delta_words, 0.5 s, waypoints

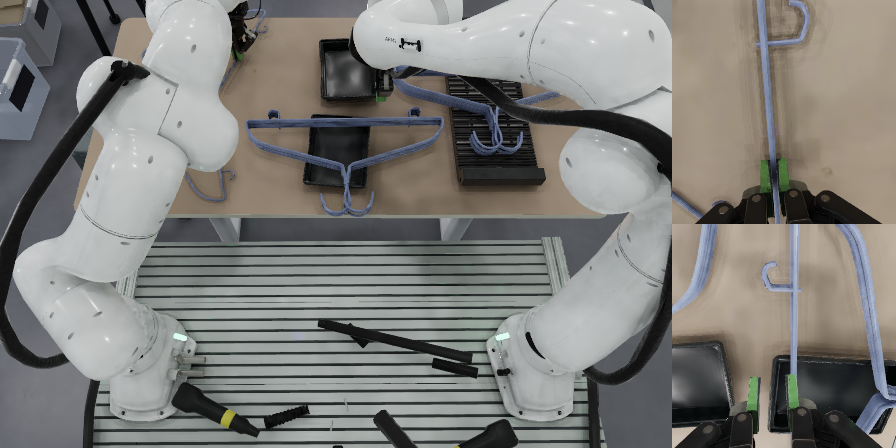R 95 820 693, 0 100 0, 2 0 -100, 19. L -255 922 900, 1 100 0, 94 -1 -35, 4. Camera 945, 0 91 42, 100 0 0

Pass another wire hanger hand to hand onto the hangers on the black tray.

R left 42 up 14 away 21 tipaway 0 open 1 L right 4 up 67 away 1 ccw 9 close 4
